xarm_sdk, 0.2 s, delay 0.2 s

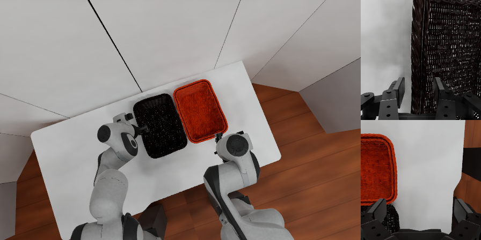R 329 -243 303, -2 2 -100, -100 -1 2, 85. L 544 71 74, -1 -37 -93, 2 -93 37, 37. Camera 360 -69 1510, 12 -4 -99, -32 -95 0
right.set_servo_cartesian([329.4, -242.8, 303.2, 178.7, 0.9, -89.7])
right.set_gripper_position(849)
left.set_servo_cartesian([544.4, 70.7, 74.1, 158.5, 0.8, 1.0])
left.set_gripper_position(370)

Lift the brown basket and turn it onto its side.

left.set_servo_cartesian([546.6, 71.0, 77.4, 157.9, -0.1, 0.0])
left.set_gripper_position(362)
